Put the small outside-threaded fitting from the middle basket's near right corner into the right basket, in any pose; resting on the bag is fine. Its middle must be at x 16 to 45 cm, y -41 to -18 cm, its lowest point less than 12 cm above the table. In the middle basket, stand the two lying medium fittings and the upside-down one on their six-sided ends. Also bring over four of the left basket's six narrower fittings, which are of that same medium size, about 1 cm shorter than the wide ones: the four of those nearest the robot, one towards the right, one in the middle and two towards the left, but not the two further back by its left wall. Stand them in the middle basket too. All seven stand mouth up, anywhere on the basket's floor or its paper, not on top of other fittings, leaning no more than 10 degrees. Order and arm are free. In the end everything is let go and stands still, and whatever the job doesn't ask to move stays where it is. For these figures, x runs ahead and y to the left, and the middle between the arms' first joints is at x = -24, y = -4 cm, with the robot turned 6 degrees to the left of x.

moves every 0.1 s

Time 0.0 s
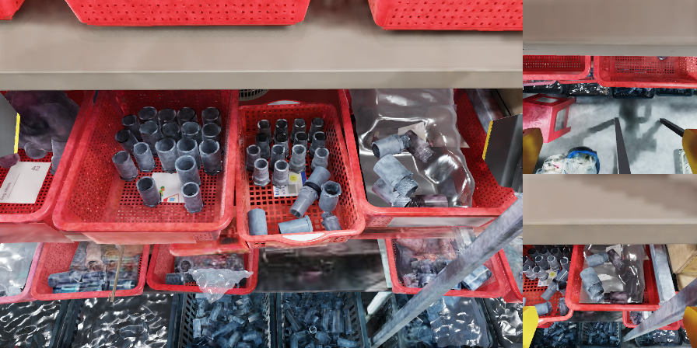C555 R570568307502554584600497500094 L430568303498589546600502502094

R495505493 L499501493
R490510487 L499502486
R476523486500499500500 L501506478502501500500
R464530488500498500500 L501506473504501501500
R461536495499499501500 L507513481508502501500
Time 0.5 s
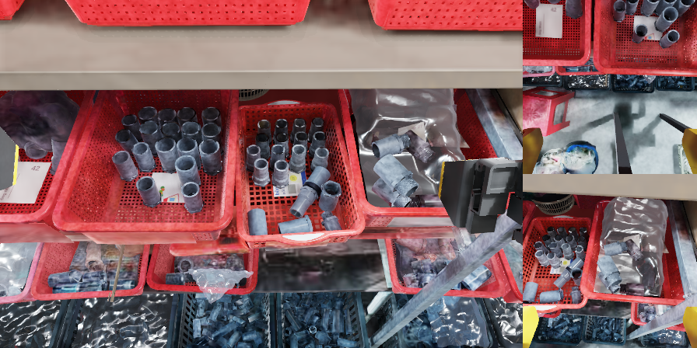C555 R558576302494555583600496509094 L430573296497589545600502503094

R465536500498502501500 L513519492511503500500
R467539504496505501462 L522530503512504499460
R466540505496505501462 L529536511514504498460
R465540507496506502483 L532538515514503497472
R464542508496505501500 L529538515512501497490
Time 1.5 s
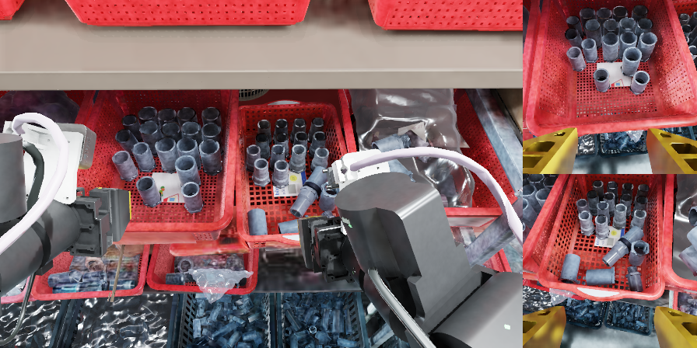C555 R526608306487564576598497519057 L451603309505565576600501492046

R498501502501504501500 L510523508505497500500
R501499501501504501500 L503510505503497500500
R500498501502503501500 L501503502
R500498501 L500498502
L501498502
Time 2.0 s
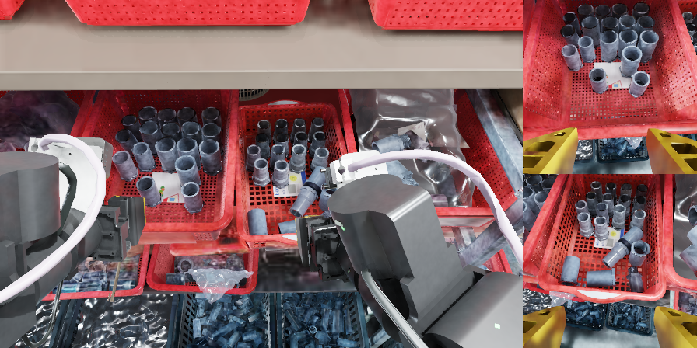C555 R525608306488564576599498517057 L452608311503563577600501494046

L501498502
L501498501
hold
hold
hold
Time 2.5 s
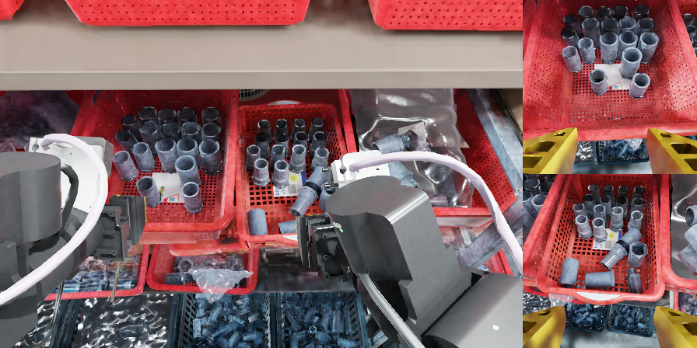C555 R526607306489563577599498515057 L453608311503562578600502495046

hold
R503496498501495497500 L512491506501501499500
R506491496503490494500 L523484512502501497500
R509488494504484490500 L543490517499501494500
R512487493504481487500 L556494521497499491500
R510480495505478486491 L564504521493498490500
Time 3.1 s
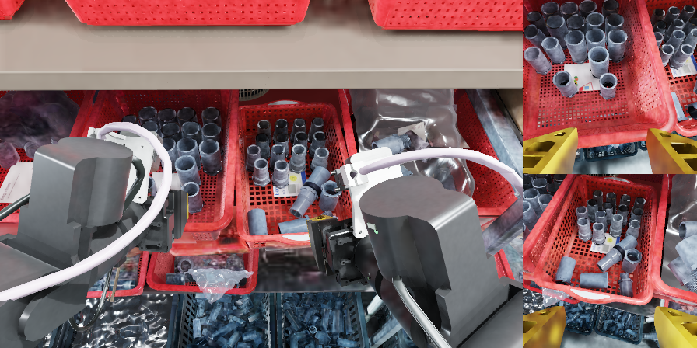C555 R529604305485560578596490526054 L469610314510567573599498488046

R507471497508477486491 L563509521492496490500
R505470497508475485495 L562510523492495490500
R505469496509474485500 L563511524491495490500
R505472495508475485500 L561514527489494491500
R504474494508475486500 L560519527488495492500
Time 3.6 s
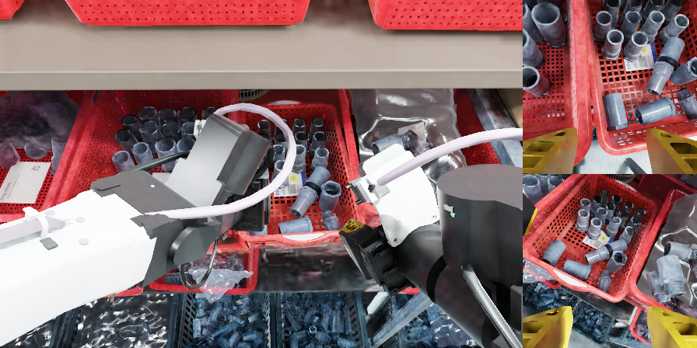C555 R536599303479560577584471546048 L495620322515578561599488491046

R499490495504481490500 L555527528486495495523
R496504495500486493500 L552533527484495497523
R495506496498491496500 L545534524483495500512
R498504497498494498500 L539532521483494502500
R499502497499496499500 L531524515485494504500
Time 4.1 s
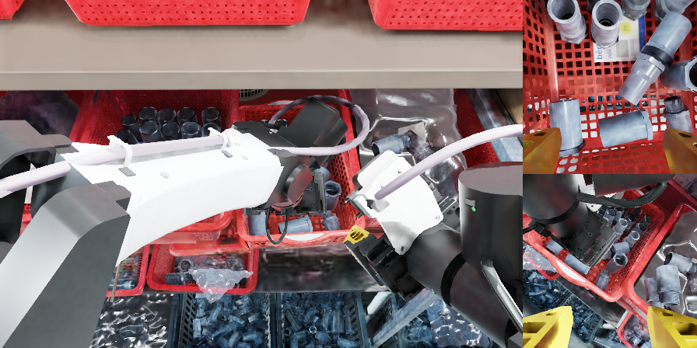C555 R535598302474561575575464555048 L512636330506591540600493500068

R499501497499497500500 L527518511488493505500
R500501498 L522512506489493506500
R500501498 L520510505490493506500
L515508504491493506500
L512507504491494505500
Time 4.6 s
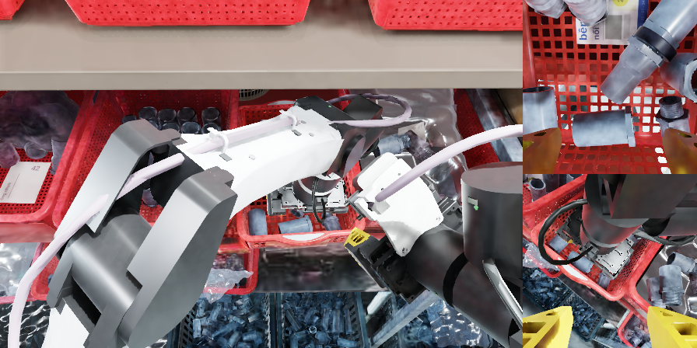C555 R535599301473561574574464557048 L518642330491597522599507508068

L509505502491494504500
L509504501491495502500
L508503499490495500500
L507503499489495499500
L505503499488495498500
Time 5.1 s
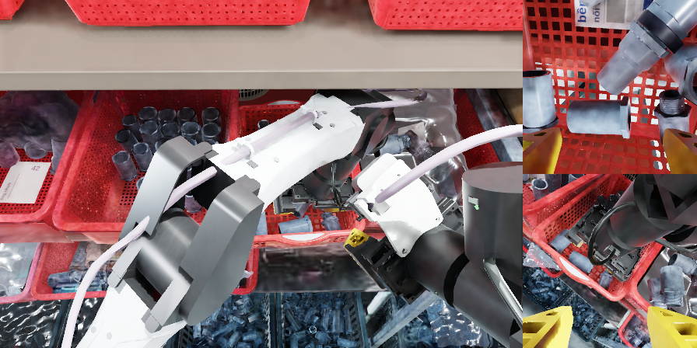C555 R535599301472562574574465558048 L520642328484599507598515512068

L503502500488494496500
L499499502486492492500
L494495506485489488500
L491494510486488484500
L491493510486488482500
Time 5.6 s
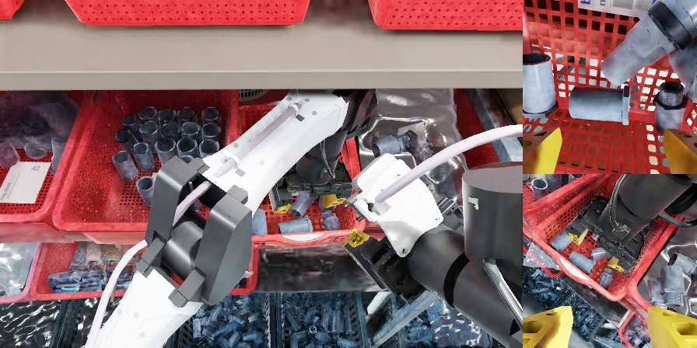C555 R535599301472562574574465558048 L519640329494599490598508520068

L494502502487491486500
L496510494488494490500
L498514491491497494500
L498510491492498497500
L500492497497499496500
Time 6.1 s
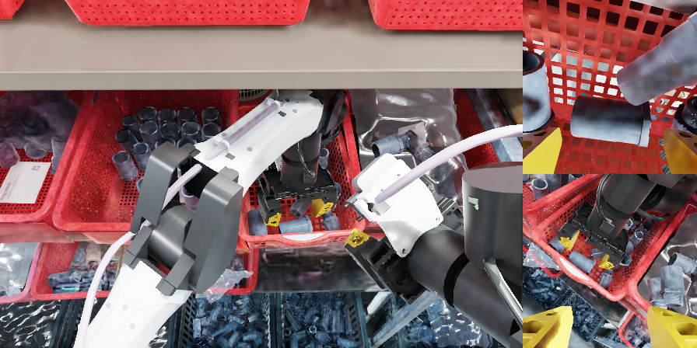C555 R535599301472562574574465558048 L516647327501597477596505526068

L502486504501499495500
L501488504501499496500
L500487503500499497500
L500486503501499497500
L501486505501499496500
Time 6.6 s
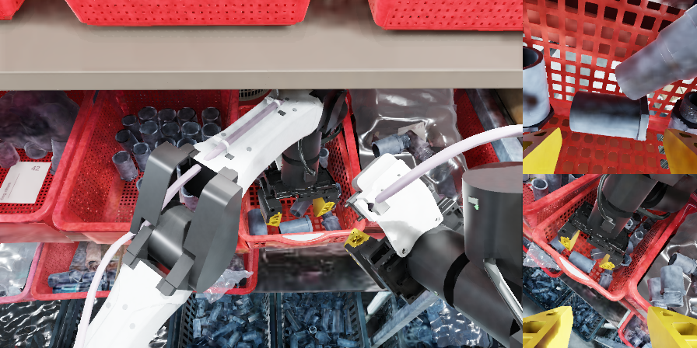C555 R535599301472562574574465558048 L517647327502597476596505526068

L500489504501499497500
L500490505502500497500
L500490504
L500492502
L500498500
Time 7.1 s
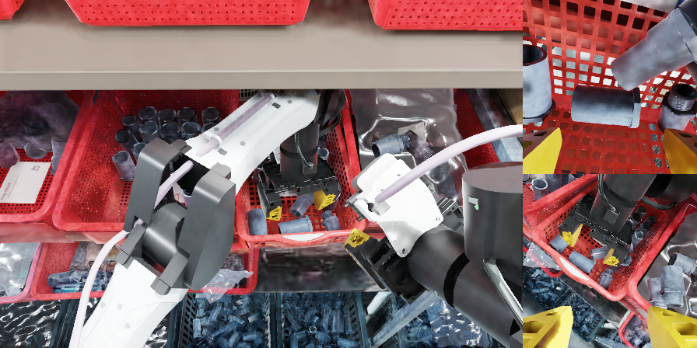C555 R535599301472562574574465558048 L517643328505597478596501527068

L499503499
L499505499
L499505499
L499505499
L499504498
L499504498
L499504499
L499504499
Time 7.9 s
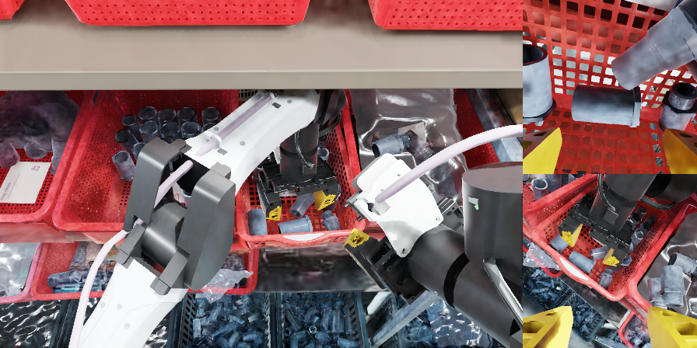C555 R535599301472562574574465558048 L517643328505597478597501526068

L499503499
L499503499
hold
hold
hold
L500501499
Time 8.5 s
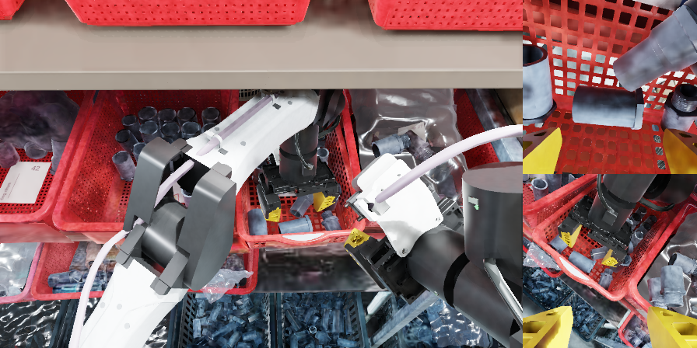C555 R535599301472562574574465558048 L517644328504597477596502526068

L500502498499502500500
L499502496499504500500
L500502496500505499500
L499505493499506499500
L500501493500507498500
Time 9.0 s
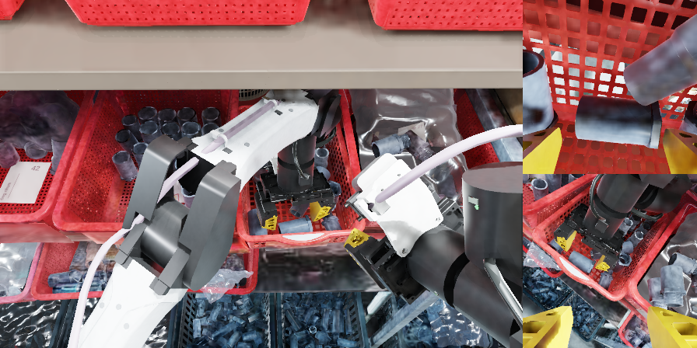C555 R535599301472562574574465558048 L515649326502596474597504522068

L502498495501506497500
L504498496502504496500
L505502496501503497500
L505504495
L505504496
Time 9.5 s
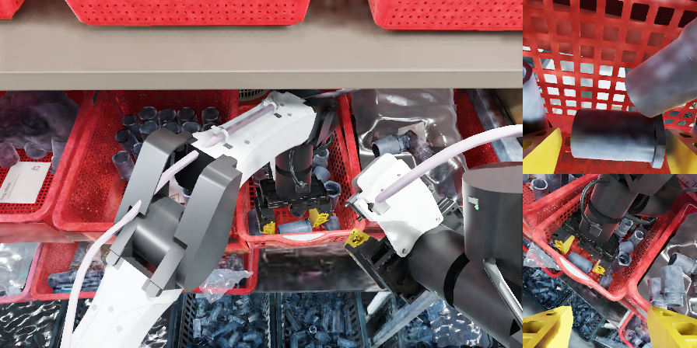C555 R535599301472562574574465558048 L515652325504597475598501519068

L503507495500501498500
L501509494
L500510493
L499510492
L498510493497501502500
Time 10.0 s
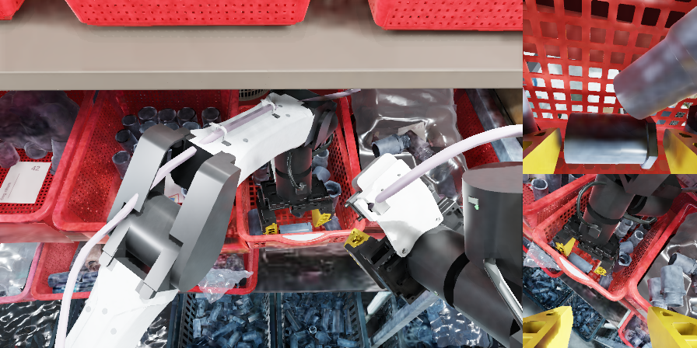C555 R535599301472562574574465558048 L516652325508597476598497519068

L498509493497501503500
L498509493498501502500
L499510494498501502500
L498509493497501502500
L497509494497501503500
L498509495498501502500
L498509495
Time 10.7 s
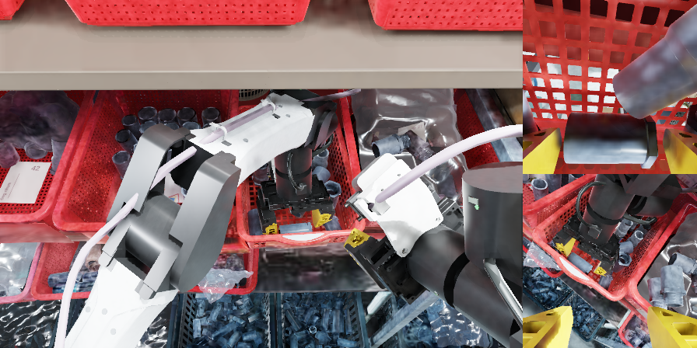C555 R535599301472562574574465558048 L516652325508597476598497519068

L498509495
L498508496
L497508497
L497507498
L496507498
L496507499
L497507498
L497507498
L497507498
L496507499
L497507499
L497507498
L497507498
L497507499499499502491
L496507499499499502491
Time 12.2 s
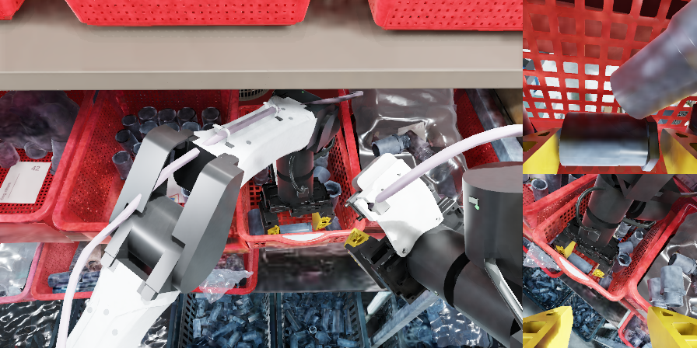C555 R535599301472562574574465558048 L517653324507597476598497518062

L497506499499499502495
L497503500
L498503500
L498503500
L498503500499499501460
L498503500499499501460
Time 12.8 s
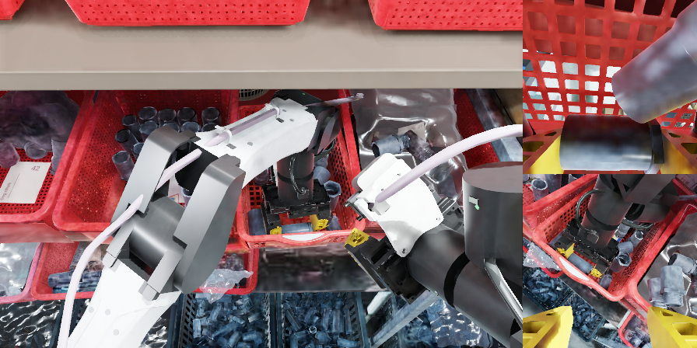C555 R535599301472562574574465558048 L517654324506597475598498518057

L498503500500499501460
L499503500499499501460
L498503499499499501460
L498502500
L498503500
L499502500
L499503499
L499503500
L498502500
L499503500
L499502500
L499502500
L499503500
L498495501
L498487502
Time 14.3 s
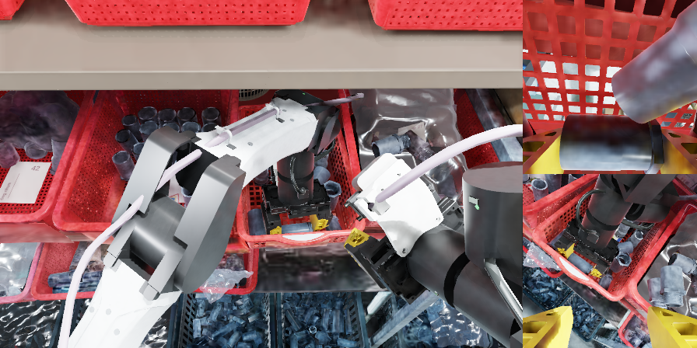C555 R535599301472562574574465558048 L516654324506597475598499518057

L499487501
L501488502
L501488502
L502488502
L502488502
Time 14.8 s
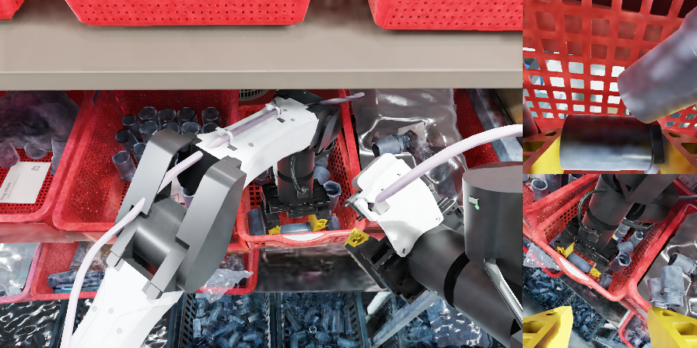C555 R535599301472562574574465558048 L516653323504597474598500517057

L502488502
L502489502
L503490503501499497490
L504490503501499497490
L504490503501499497490
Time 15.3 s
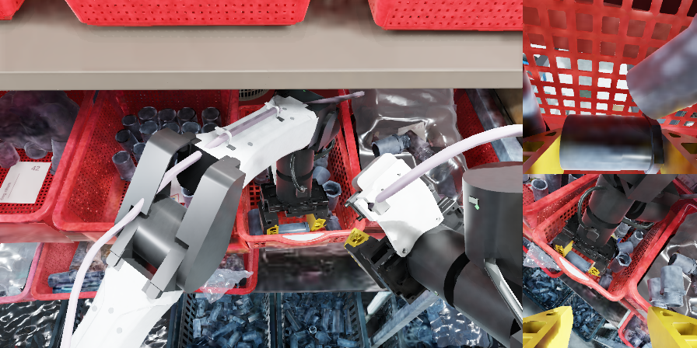C555 R535599301472562574574465558047 L515653323503596473598502518056

L505491502502499497490
L506492503502500497490
L505493502502500497490
L505493503502500497490
L505493502502500497490
L503493502
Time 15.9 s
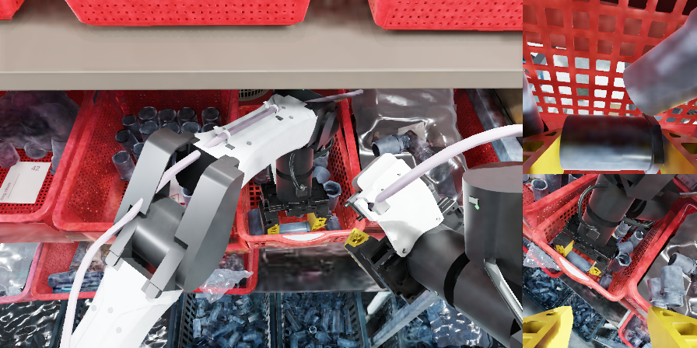C555 R535599301472562574574465558047 L516652323505596473598500518056

L501494502
L499496502
L498499501
L498501501
L498501502
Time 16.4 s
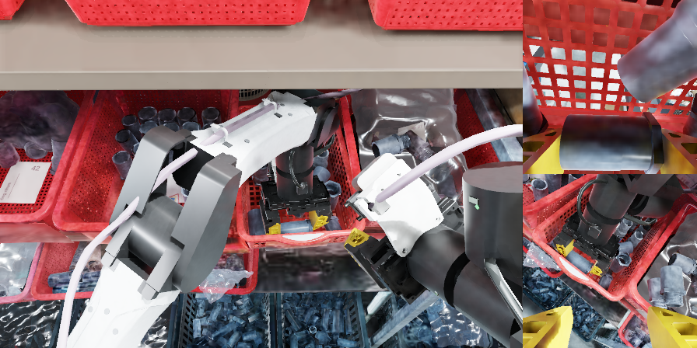C555 R535599301472562574574465558047 L516651323506596473598499518056

L498500502
L499500501
R502484498504496498500 L500497502503501501490
R505467495509492495500 L501493503504501502490
R508465495509486491500 L503492505511503504490
R508470495508481487500 L507493506517505506490
R506479497506477484500 L509492503520506507490
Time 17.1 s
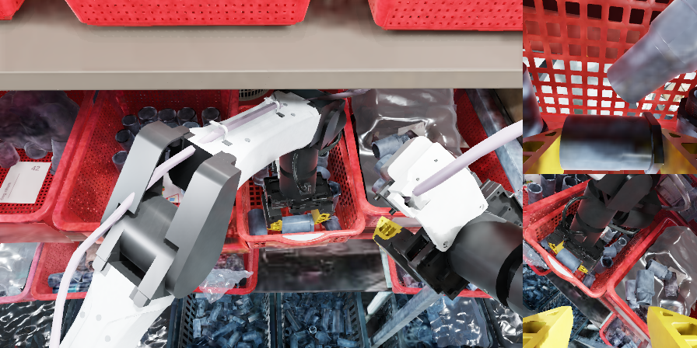C555 R541588300472559576566455560047 L517649326504599486599498515056

R503483500505475483500 L507491502521506508490
R502483504505474483500 L502491503521505508490
R502482505505473483500 L498490506521505508490
R502481507506472483500 L495487507522505506490
R502479509507472482500 L493485509523506504490
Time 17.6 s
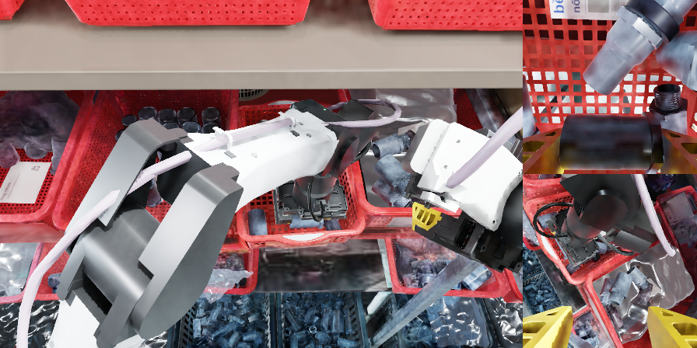C555 R546580302467563570539442571047 L520645327501599516600498507056

R497488515507474485500 L488484510522509502490
R492497519506477487500 L486484512520513500490
R486522518501484492500 L487488512517517499490
R483538517497491497500 L490491511514520499490
R485538507495494499500 L492495511512522499490
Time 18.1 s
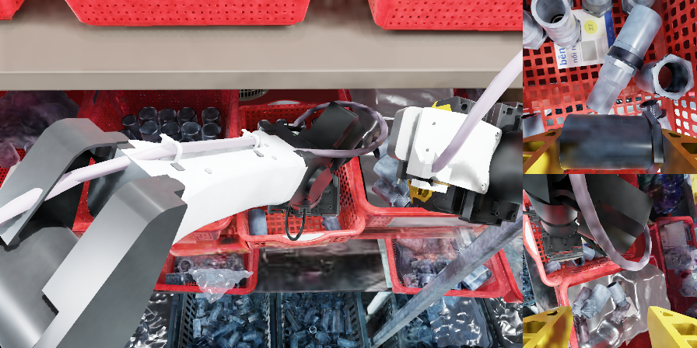C555 R544582311461564566518435574047 L519639332514590542599490489056

R491531498493497500500 L496496510511523499490
R495518496495499500500 L501496507510525499490
R495514497497499500500 L506495505510526499490
R495514497497498500500 L508493504511526499490
R495514496496498500500 L508492504511526499490
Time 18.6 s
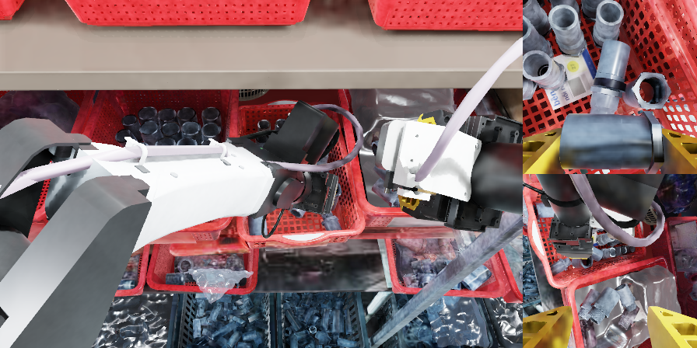C555 R543586311461566564517437576047 L520636337531581550591489461056

R496511497497499500500 L508491504512526500490
R497507498 L509491504513526500490
R499505499 L509490503514526500490
L509490502515525500490
L509489502515525501490
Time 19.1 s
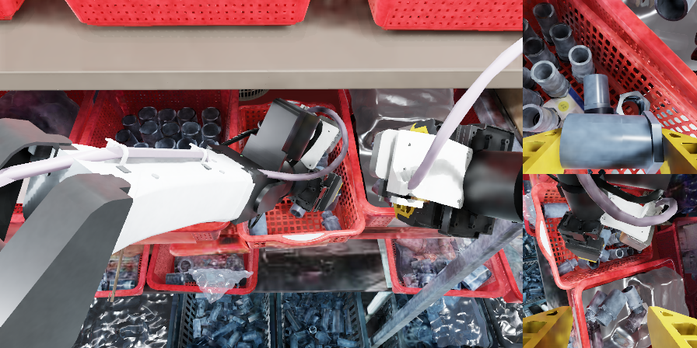C555 R542588310460567562516438577047 L523631340548569553576496436056

L509489502516524501490
L509488502517524501490
L509488501518523502490
L508490500518522502490
L508491500518522502490
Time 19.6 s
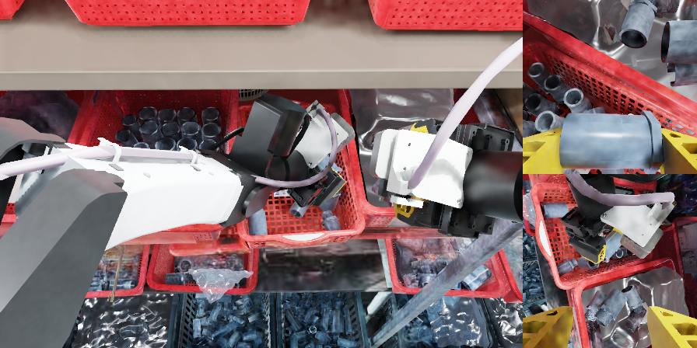C555 R542588310460567562516438577047 L527626342563557554558513419056

L507492499518521503490
L507491499519521503490
L507492498520521503490
L507492498521520503490
L506494497521519503490
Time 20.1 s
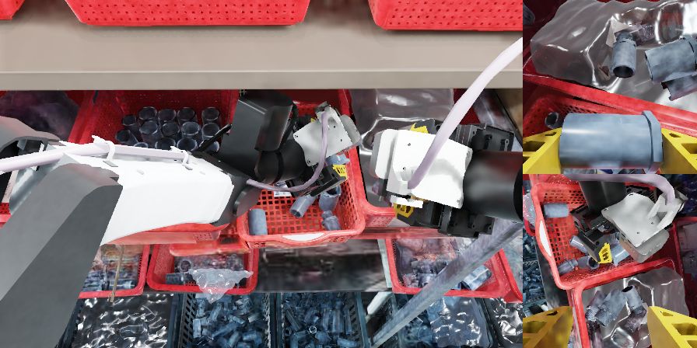C555 R542588310460567562516438577047 L529618344574543552539536415056

L506497496520519503490
L505499495520518504490
L504501495520518504490
L504503494521517504490
L504505494521517504490
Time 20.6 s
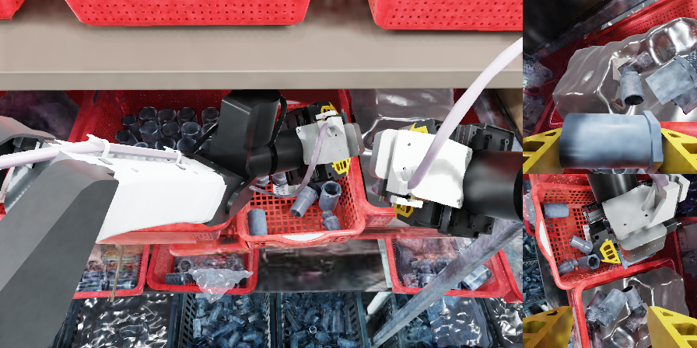C555 R542588310460567562516438577047 L532610344584527547523561424056

L504508492520516504490
L504511492520516505490
L504515491519515505490
L503516492520515505490
L503517491520514505490
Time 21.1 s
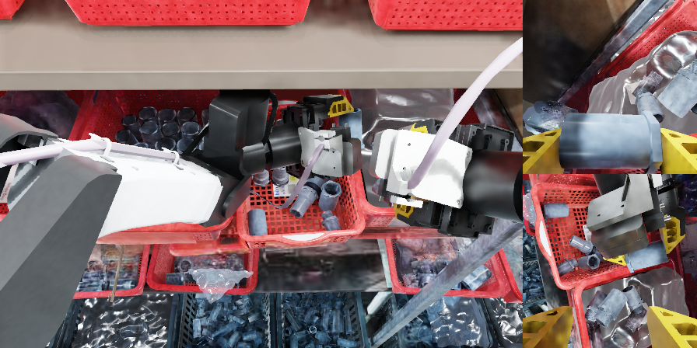C555 R542588310460567562516438577047 L534603342591514539511582444056

L503517490520514505490
L503517489520514504490
L503516489520514504490
L502518488520513504490
L502517487520513503490
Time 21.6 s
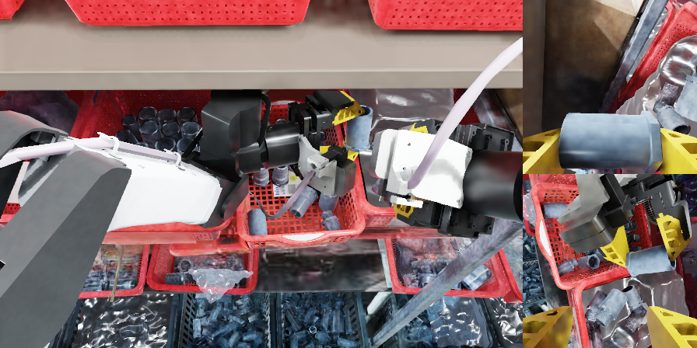C555 R542588310460567562516438577047 L535599338596504528504596472056

L503518485521513503490
L503519485520512503490
L503520484520512503490
L503520484520512503490
L503521482520512502490
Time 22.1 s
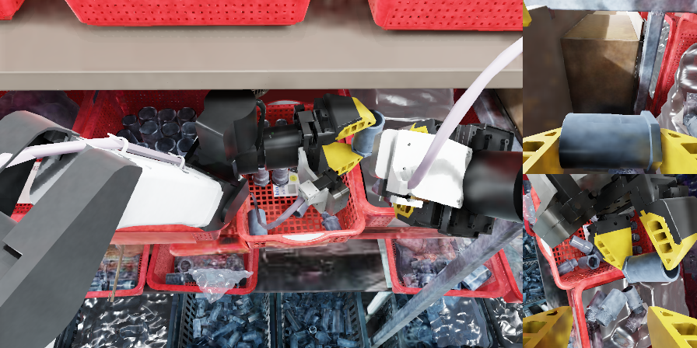C555 R542588310460567562516438577047 L537595332599496514504600503056

L503521481521512502490
L503523480520512502490
L504522479520512502490
L504522478521513501490
L503523478521513500490
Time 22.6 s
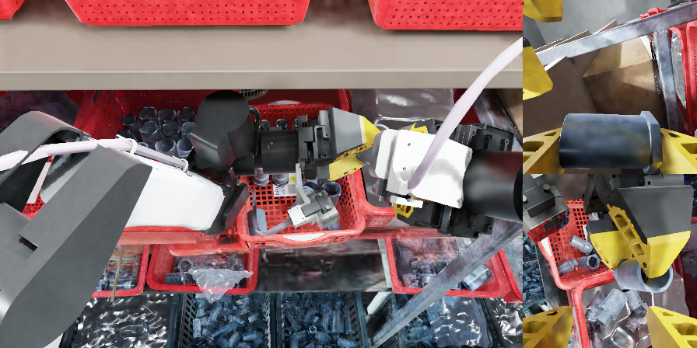C555 R542588310460567562516438577047 L537593324600490499509594534056

L503524478519512500490
L503525479517511501490
L504524485510508502490
L504524490504506503490
L504524495500503503490
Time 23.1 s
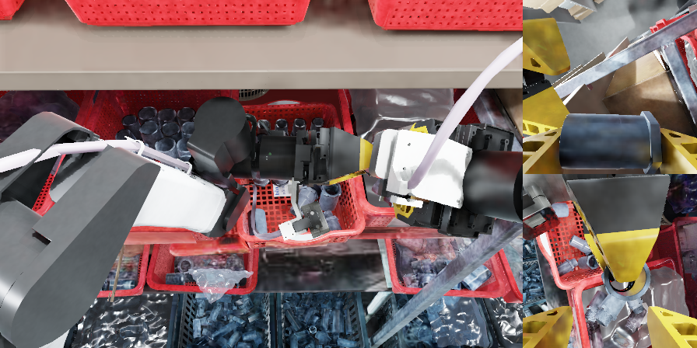C555 R542588310460567562516438577047 L537593319599490488515585551056

L504523497498502503490
L504523497497502503490
L504522498497502503490
L504519498497502502490
L502511499
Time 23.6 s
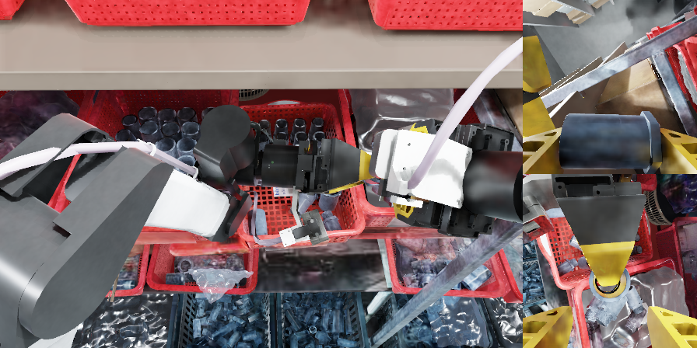C555 R542588310460567562516438577047 L538598318599492486514586549056

L501504499
hold
hold
R498502500
R495504501
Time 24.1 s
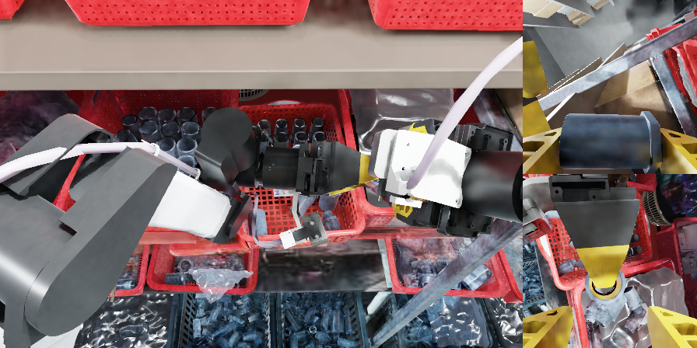C555 R542588310460567562516438577047 L538598318599492486514586550056

R493507502
R492509503
R493511506
R495513508
R496513509
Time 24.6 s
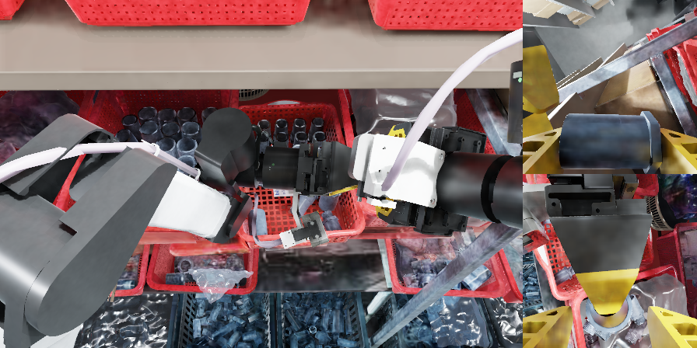C555 R538592313459567562515438577047 L538598318599492486514586550056

R496512508
R496510507
R497508505
R499505503
R500503501
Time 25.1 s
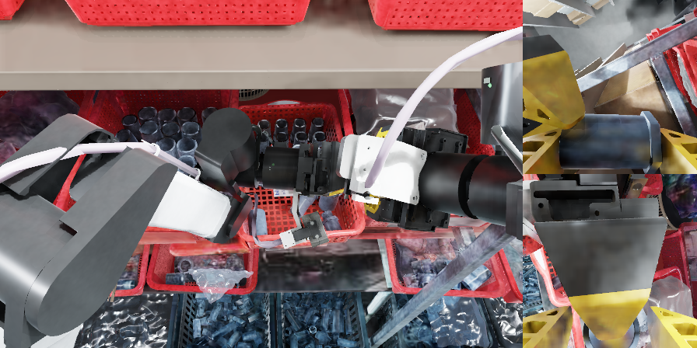C555 R536595315460567562516438577047 L538598318599492486514586549056

hold
hold
R501501500499500500460
R501500500500500500460
R500501500499500500468
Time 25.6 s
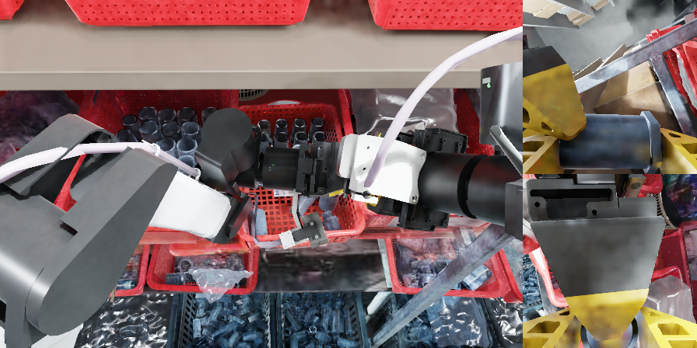C555 R537595316460567562516438577033 L538599318599492485514586549056

R500500500499500500468
R500500500500500500468
hold
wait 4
L500499501501499500514
L500499501501499500514
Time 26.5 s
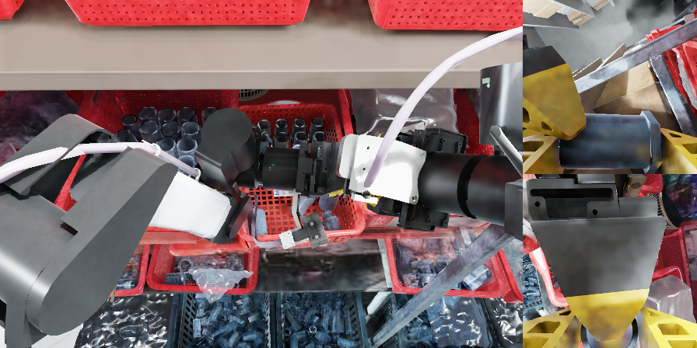C555 R537595316460568562516438577033 L538599318599492486514586549063

L500499501501499500512
hold
L488500502
L476501504
L470498503
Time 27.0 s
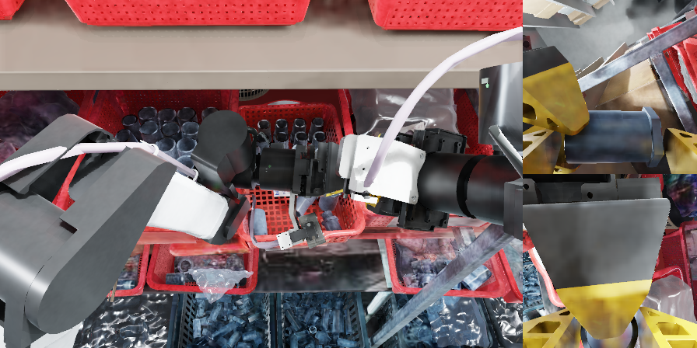C555 R537595316460568562516439577033 L536599318599491486515585551069

L467495504498500500500
L472488501491497500500
L477483498483494501500
L481477498479491500500
L483473501479488498500
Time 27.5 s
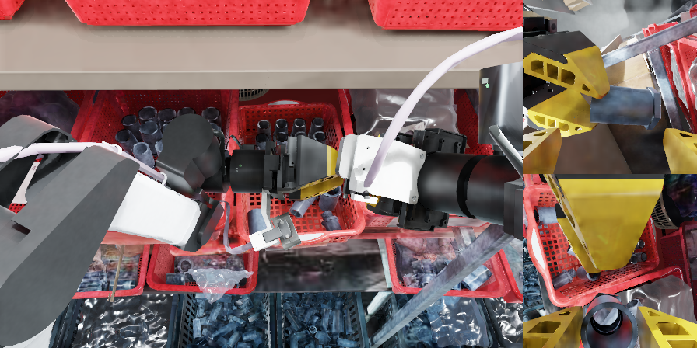C555 R537595316460568562516439577033 L527596318599491493511592539069

L483476504478486498500
L482481505476485498500
L481482505477484497500
L480483505478484496500
L480486504478484495478
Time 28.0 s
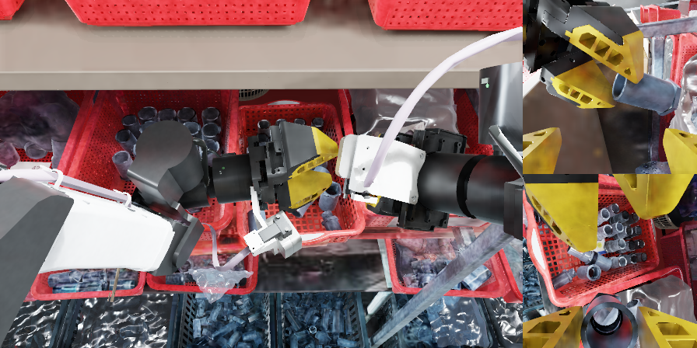C555 R537595316460568562516439577033 L522591317599491513507599513063

L479488503477484495478
L478491502477484494489
L478491502478484494500
L477494501477484493500
L476496500478484493500
